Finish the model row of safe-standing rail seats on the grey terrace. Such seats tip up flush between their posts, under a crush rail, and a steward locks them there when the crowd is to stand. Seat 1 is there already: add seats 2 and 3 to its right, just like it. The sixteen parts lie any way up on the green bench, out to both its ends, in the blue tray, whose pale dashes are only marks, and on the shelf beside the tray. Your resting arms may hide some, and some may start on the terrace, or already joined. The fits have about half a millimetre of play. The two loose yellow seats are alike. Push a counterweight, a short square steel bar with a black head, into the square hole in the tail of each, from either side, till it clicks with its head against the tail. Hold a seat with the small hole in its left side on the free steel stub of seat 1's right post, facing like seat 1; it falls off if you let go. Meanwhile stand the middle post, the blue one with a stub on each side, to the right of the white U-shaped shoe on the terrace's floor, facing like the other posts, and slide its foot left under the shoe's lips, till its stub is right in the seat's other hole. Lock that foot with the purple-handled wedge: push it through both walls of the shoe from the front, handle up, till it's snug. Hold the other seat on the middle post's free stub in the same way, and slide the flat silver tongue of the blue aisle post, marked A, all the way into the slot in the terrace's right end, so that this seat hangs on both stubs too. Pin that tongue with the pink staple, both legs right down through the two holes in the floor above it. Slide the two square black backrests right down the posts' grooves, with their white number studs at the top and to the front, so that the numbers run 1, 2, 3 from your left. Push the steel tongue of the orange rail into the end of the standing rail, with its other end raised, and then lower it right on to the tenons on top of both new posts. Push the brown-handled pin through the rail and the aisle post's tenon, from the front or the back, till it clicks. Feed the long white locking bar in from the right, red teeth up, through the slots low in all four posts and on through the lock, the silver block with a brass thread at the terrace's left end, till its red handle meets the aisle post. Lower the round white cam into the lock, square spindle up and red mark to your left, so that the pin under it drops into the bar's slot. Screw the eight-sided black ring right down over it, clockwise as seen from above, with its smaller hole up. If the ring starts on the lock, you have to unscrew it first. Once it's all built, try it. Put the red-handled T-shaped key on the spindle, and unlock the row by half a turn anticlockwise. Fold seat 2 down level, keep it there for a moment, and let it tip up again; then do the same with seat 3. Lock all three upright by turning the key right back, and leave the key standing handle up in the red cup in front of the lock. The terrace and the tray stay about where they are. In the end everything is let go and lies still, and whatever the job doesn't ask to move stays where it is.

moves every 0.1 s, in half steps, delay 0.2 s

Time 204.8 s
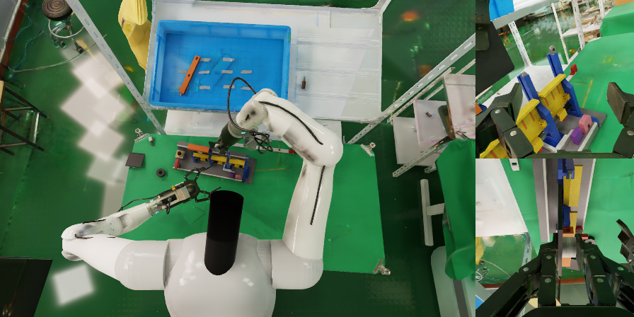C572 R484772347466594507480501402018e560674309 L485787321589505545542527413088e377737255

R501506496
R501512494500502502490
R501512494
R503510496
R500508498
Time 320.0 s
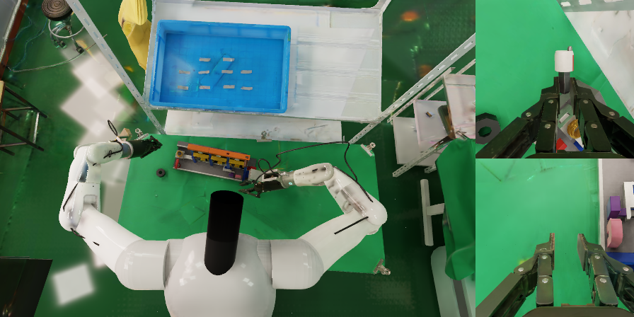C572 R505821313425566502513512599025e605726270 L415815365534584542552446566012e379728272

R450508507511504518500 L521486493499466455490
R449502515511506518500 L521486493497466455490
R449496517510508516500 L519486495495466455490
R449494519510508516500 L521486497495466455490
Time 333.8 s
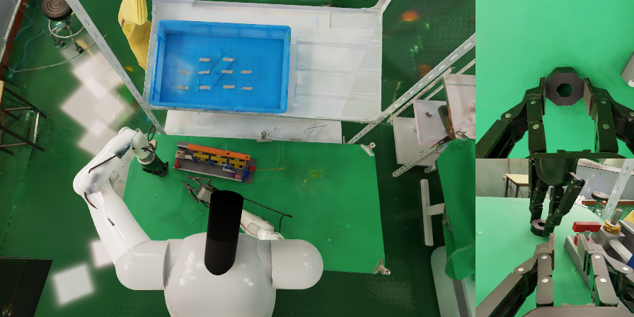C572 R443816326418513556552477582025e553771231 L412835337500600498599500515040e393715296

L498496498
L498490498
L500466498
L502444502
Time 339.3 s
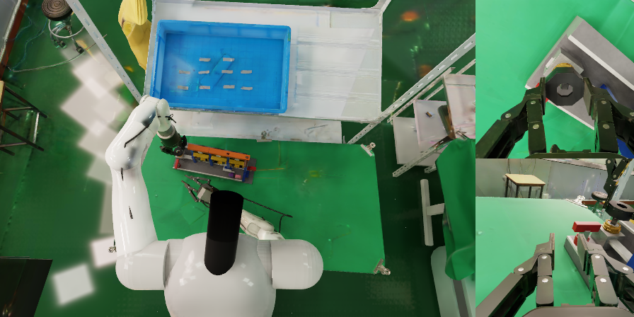C572 R443816326418513556552477582025e553771231 L436815356500600499589500545040e421699313

L498510500e508498501
L498510502e508496501
L503508505
L504508503
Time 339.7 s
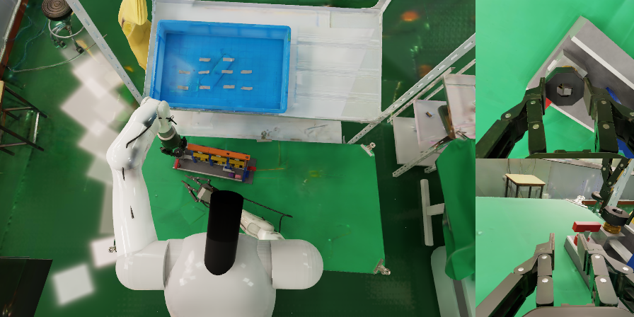C572 R443816326418513556552477582025e553771231 L435818356500600498589501545040e422700313

L502512500
L502514500
L500514500
L500500500
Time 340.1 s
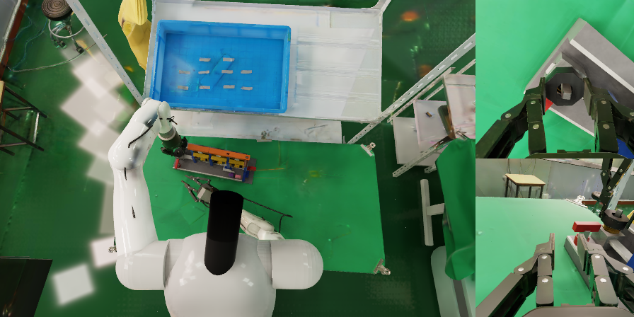C572 R443816326418513556552477582025e553771231 L436819357500600499589500545040e422700313

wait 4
L500498500500500500504
L500502500
hold
L500502500500500500490
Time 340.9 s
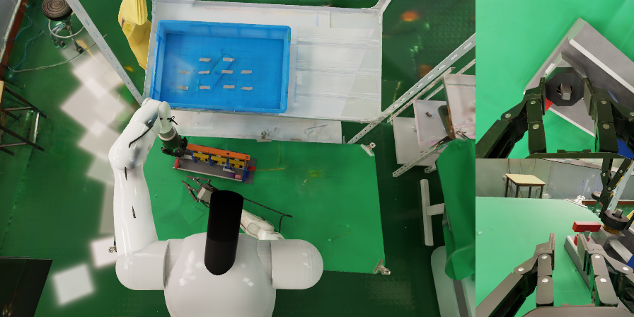C572 R443816326418513556552477582025e553771231 L436819356500600499589500545040e422701313

hold
L498514500500544500504
L498516500500588498500
L496510499500598500490
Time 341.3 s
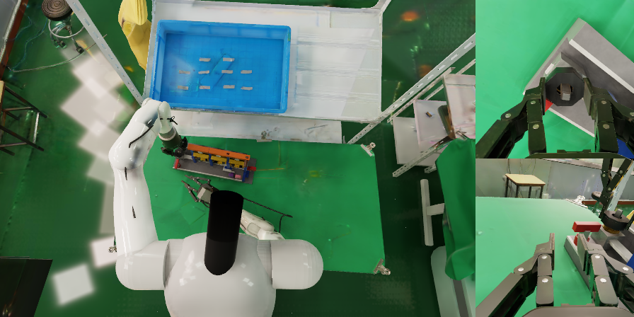C572 R443816326418513556552477582025e553771231 L436820356500600499595500532040e422701313

L498502500500598498490
L498500500500600498504
L498500500500600498500
L498500500500600498490
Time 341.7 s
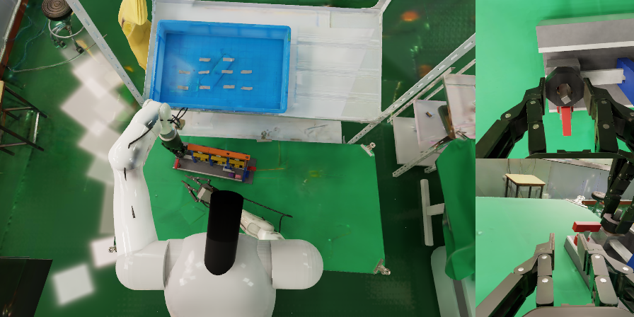C572 R443816326418513556552477582025e553771231 L436821356500600498590499457040e421702313

L498504500500598498490
L498502500500554500504
L498502500500510500500
L498502500500500500490
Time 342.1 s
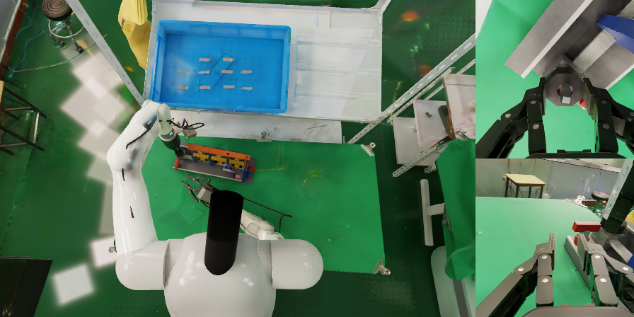C572 R443816326418513556552477582025e553771231 L436821357501600498548498412040e421702312

hold
L500500500500500500504
hold
L500500500500500500490
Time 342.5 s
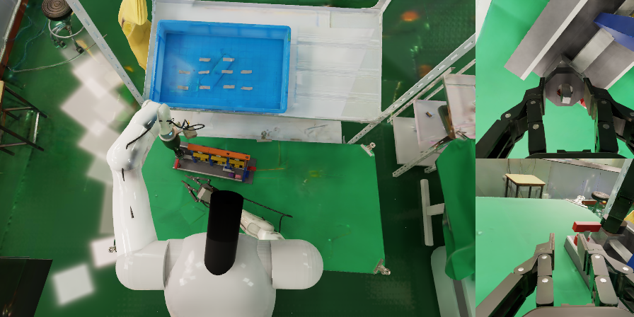C572 R443816326418513556552477582025e553771231 L436821357501600498548498412040e421702312

hold
L500500500500500500504
hold
L500500500500500500490
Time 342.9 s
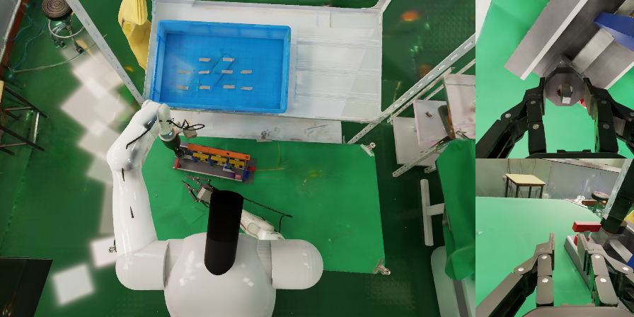C572 R443816326418513556552477582025e553771231 L436821357501600498548498412040e421702312

hold
L500500500500500500516
L500500500500500500516
L500500500500500500512
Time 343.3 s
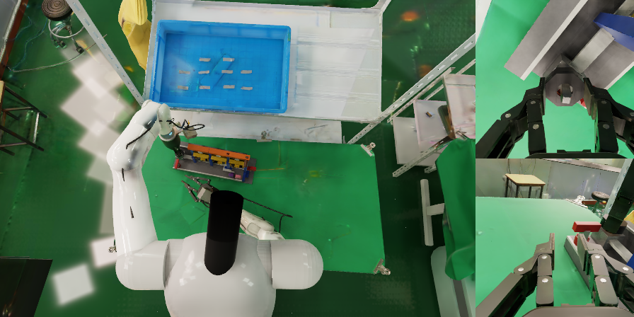C572 R443816326418513556552477582025e553771231 L436821357500600498548498412041e421702312

hold
hold
hold
hold
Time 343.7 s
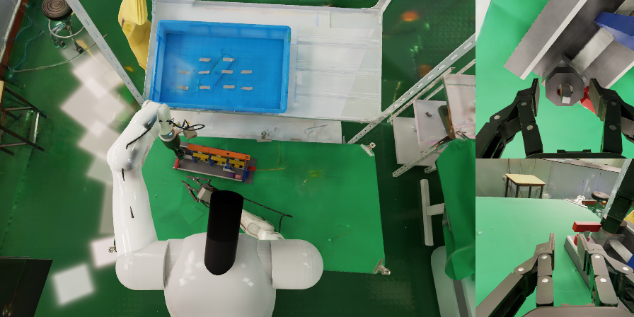C572 R443816326418513556552477582025e553771231 L436821356500600498548498412054e421702312

hold
L500498500
L500498500500454500500
L500498500500410502500
L500498502500398502500
L502498502500398502500
L502498500500400502500
L502498500500400502500
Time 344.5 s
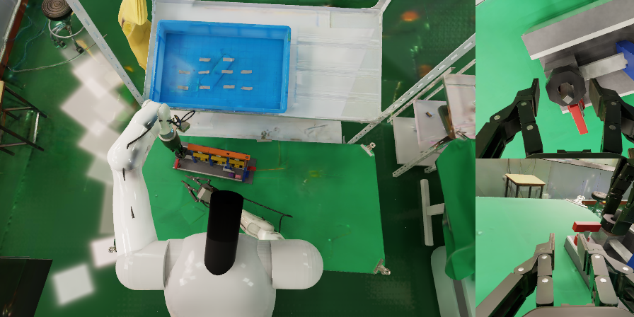C572 R443816326418513556552477582025e553771231 L436821357501600498594499467054e421702313

L502498500500398502500
L502498498500398502500
L502498498498444500500
L502498498498490500500
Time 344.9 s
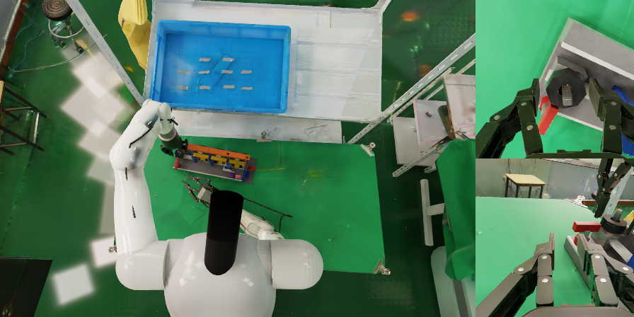C572 R443816326418513556552477582025e553771231 L436821357500600499590500544054e423702313

L505500497
L507502495
L503502496
L503502496
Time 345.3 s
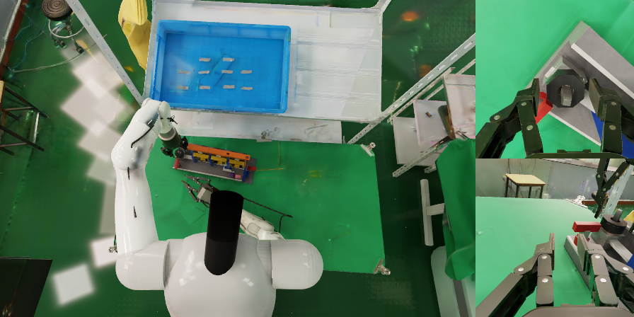C572 R443816326418513556552477582025e553771231 L436821357500600498588500548054e424702313

hold
hold
hold
L500500500500500500479
L500502500500500500479
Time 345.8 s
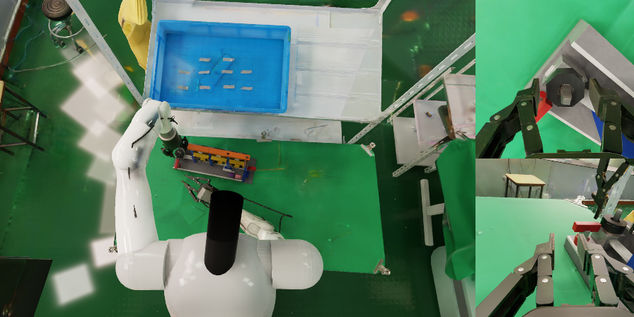C572 R443816326418513556552477582025e553771231 L436821357500600498588501548054e424702313

L500502500500500500485
L500502500500500500493
L500502500500500500493
L500502500500500500493
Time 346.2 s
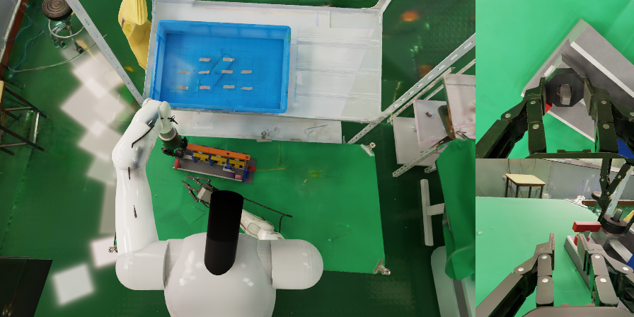C572 R443816326418513556552477582025e553771231 L436821357500600498588501548040e424702313

L500504498500546500490
L500504498500590498504
L500500500500602498500
L498498500500600498490
L498500500500602498490
L498502500500602498504
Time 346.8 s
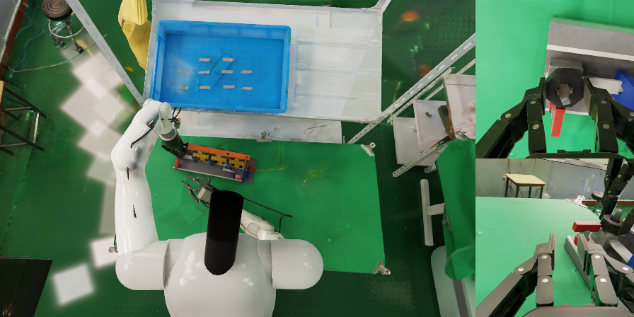C572 R443816326418513556552477582025e553771231 L436821357500600498599500486040e423702313

L498506500500600498500
L498508500501600496500
L498506500500556498500
L498504500500510500490
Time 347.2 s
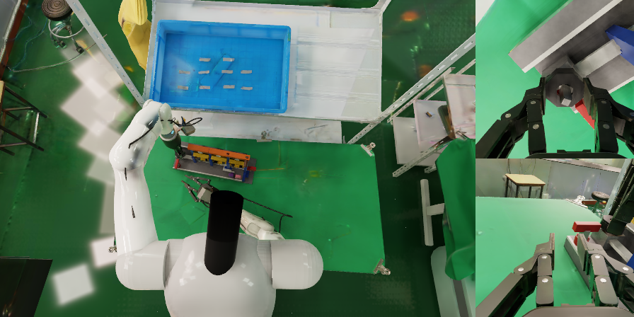C572 R443816326418513556552477582025e553771231 L436822357501600498552498414040e422703313

L498500500
L498498500500500500504
L500500500
L500500500500500500490
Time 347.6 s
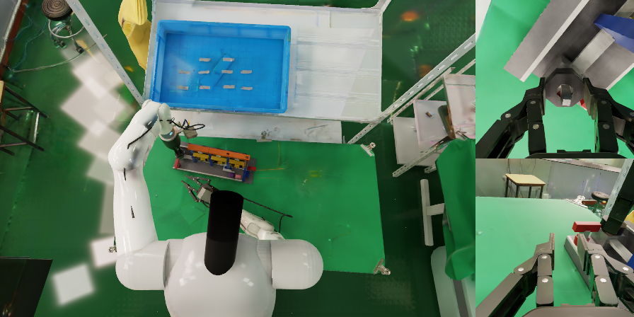C572 R443816326418513556552477582025e553771231 L436822357501600498548498412040e421703313

hold
L500500500500500500504
hold
L500500500500500500490
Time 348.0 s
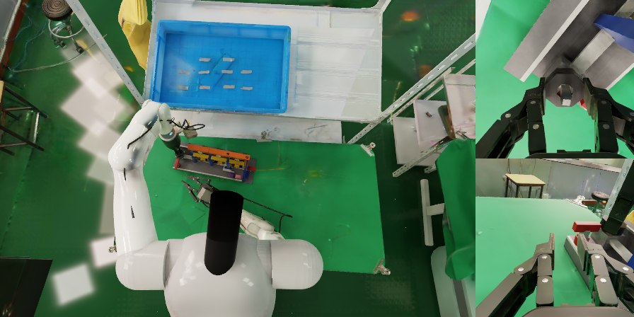C572 R443816326418513556552477582025e553771231 L436822357501600498548498412040e421703313

hold
L500500500500500500504
L500500500500500500516
L500500500500500500515
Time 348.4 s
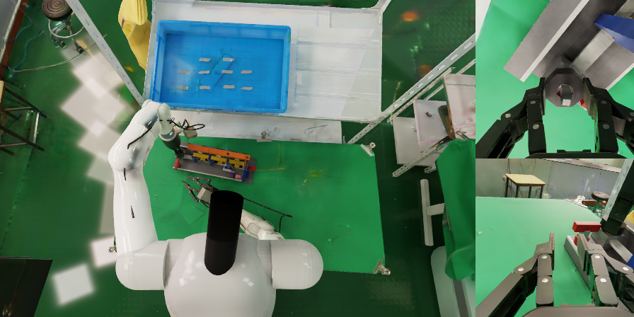C572 R443816326418513556552477582025e553771231 L436822357501600498548498412040e421703313

L500500500500500500512
hold
hold
hold
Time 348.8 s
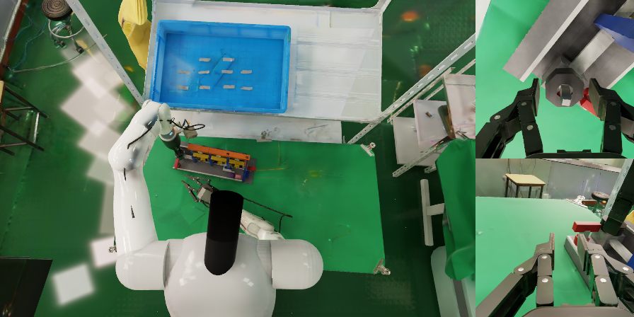C572 R443816326418513556552477582025e553771231 L436822357501600498548498412054e421703313

hold
L500496500
L500494500
L500494502500454500500
L499496504500410502500
L498498502499398504500
L500498502499398504500
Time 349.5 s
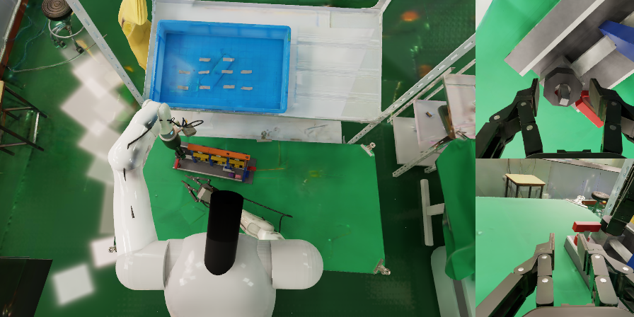C572 R443816326418513556552477582025e553771231 L436821357501600498574498433054e422702313

L500498502500400502500
L500498502500398502500
L500498502500398502500
L500498502500398502500
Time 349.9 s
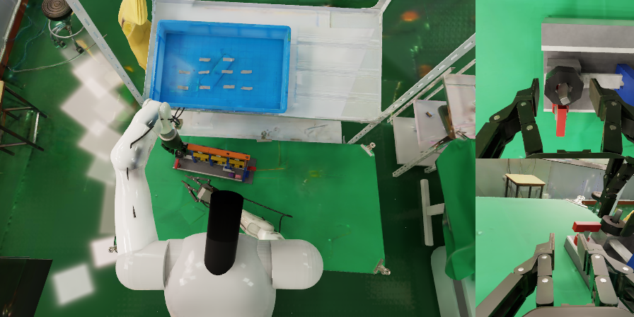C572 R443816326418513556552477582025e553771231 L436821356501600498600499505054e423702313

L500498502500444502500
L500498502500488502500
hold
hold
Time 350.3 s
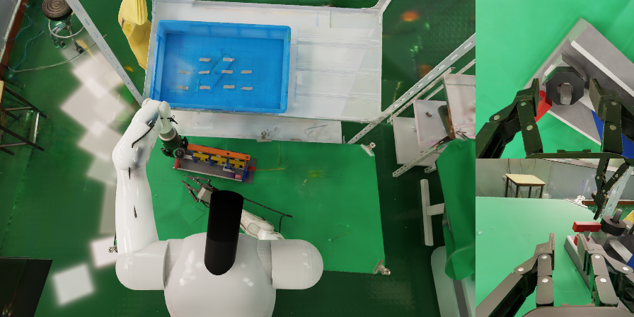C572 R443816326418513556552477582025e553771231 L436821357501600498588501548054e424702313

hold
L500498500500500500478
L500502500500500500478
L500502500500500500485
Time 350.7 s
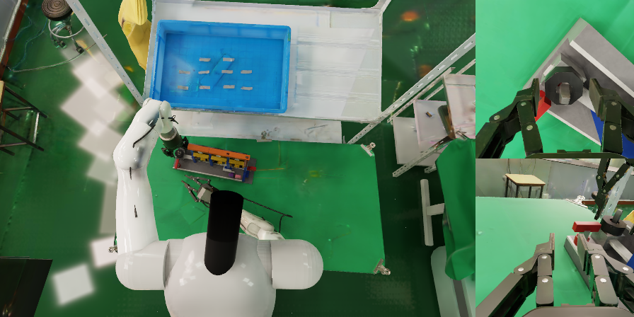C572 R443816326418513556552477582025e553771231 L436821356500600498588501548048e425702313

L502502502502500500494
L502502502500500500494
L500502502500500498494
L500504500500546498490e492502499
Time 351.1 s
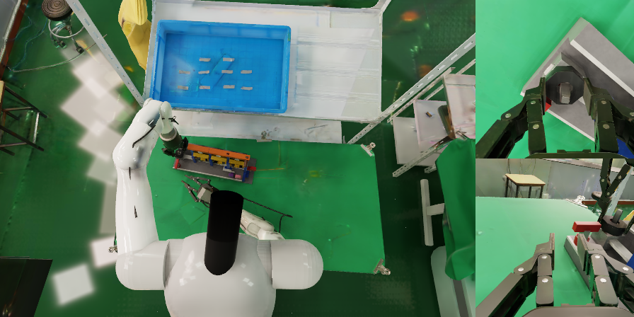C572 R443816326418513556552477582025e553771231 L436821356500600498588501548040e424702313

L500504502502590498490
L500502502502602498504
L502500502501602496500
L502498502501602496500
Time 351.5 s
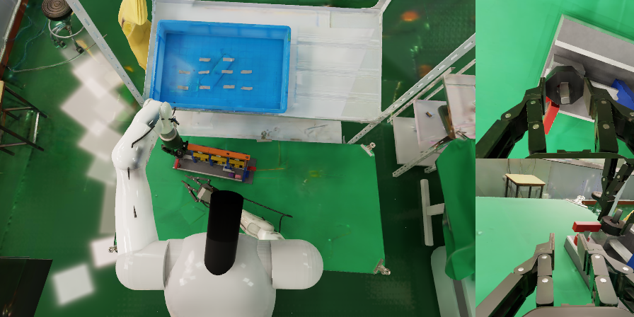C572 R443816326418513556552477582025e553771231 L436821356500600498600500496040e423702313

L500502502501600496500
L502504502503602496500
L500500500500500500490
L500500500500500500491
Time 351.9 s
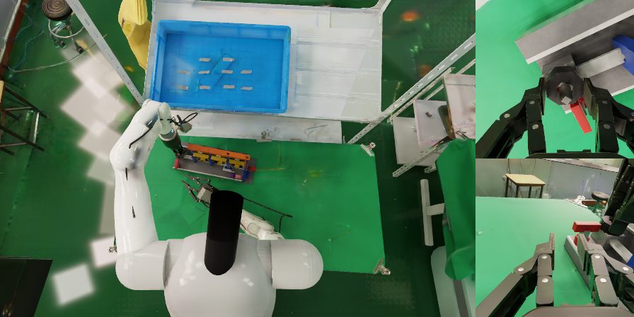C572 R443816326418513556552477582025e553771231 L436821356501600498575498434042e422703313

L500500500500528500492
L502500500500514500491
hold
hold
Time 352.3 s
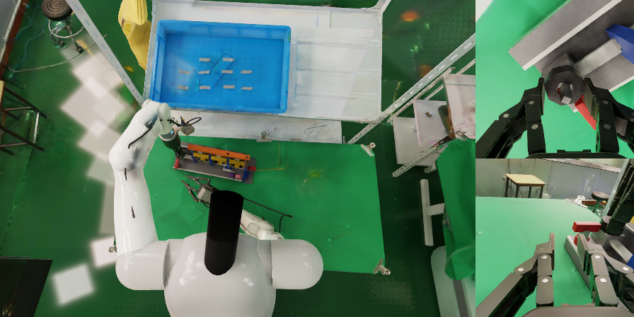C572 R443816326418513556552477582025e553771231 L436821356500600497569498427042e422703313

hold
hold
L502500500500500498514
L502500500500500500513
L500500500500500500510
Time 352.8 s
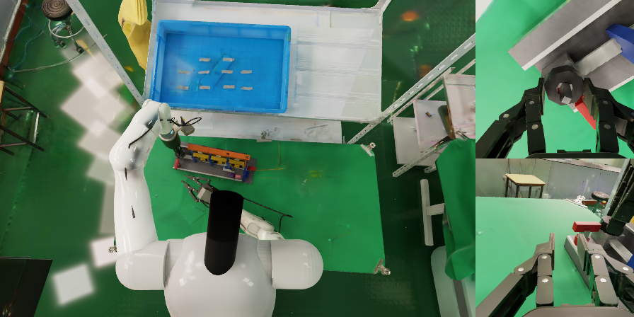C572 R443816326418513556552477582025e553771231 L436821356500600497568498427043e422703313

hold
hold
hold
hold
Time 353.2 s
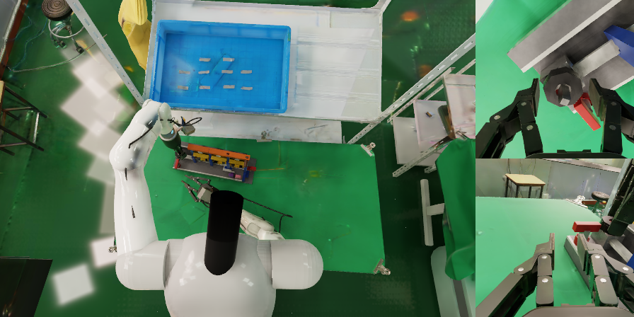C572 R443816326418513556552477582025e553771231 L437821356501600498568498427054e422702313

L498492500
L498482500
L498468502
L500458500
L502454500
L502454500
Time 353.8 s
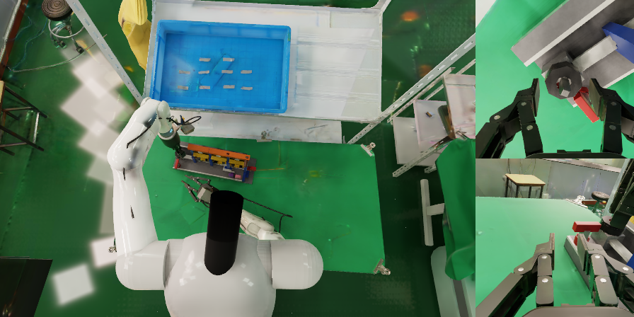C572 R443816326418513556552477582025e553771231 L436817356500600497568498427054e421700313

L502472500
L502490500
hold
hold
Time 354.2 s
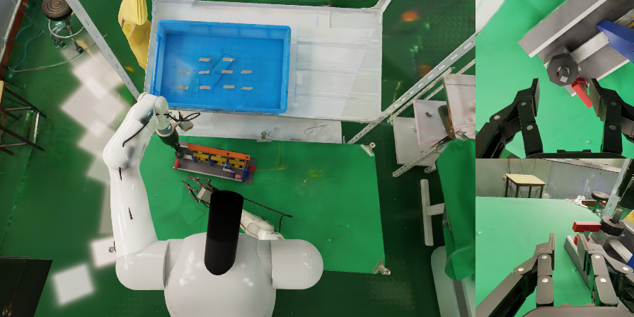C572 R443816326418513556552477582025e553771231 L436811356500600498568498427054e421696313

hold
L500498490502484500486
L497498481502470500486
L489498482502470500490
L487498482502470500500
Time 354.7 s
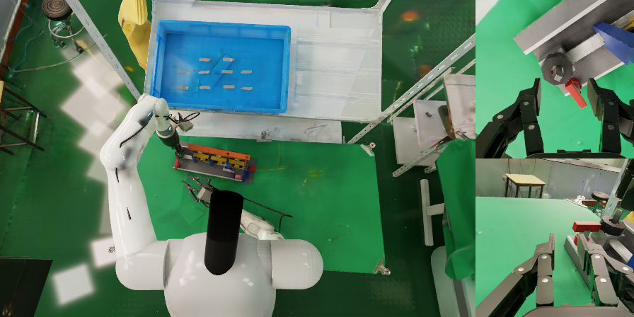C572 R443816326418513556552477582025e553771231 L437810354501600498576498435042e417695311

L489496480504470501500
L489496480504468503500
L490498484502472502500
L492498487502478500500
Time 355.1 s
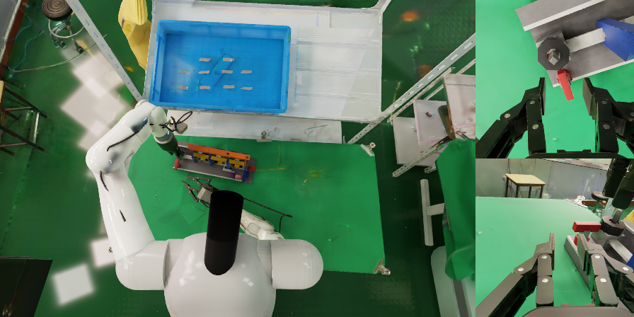C572 R443816326418513556552477582025e553771231 L435810349501600499590499456040e410693309

L494498489502480500500
L493498491502482500500
L493500491502482500500
L491500491502480500500e489484492
